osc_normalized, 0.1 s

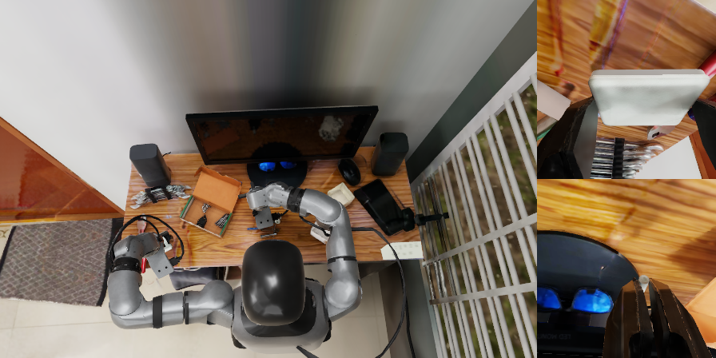R 327 49 71, 38 7 -92, -22 98 -2, 6. L 193 343 61, 21 9 -97, -42 91 -1, 64. Camera -45 11 1092, 39 0 -92, -4 -100 -2

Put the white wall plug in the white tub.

[-0.067, -0.157, 0.025, -0.016, 0.083, -0.047, 1.00, 0.000, 0.000, 0.000, 0.000, 0.000, 0.000, 0.41]
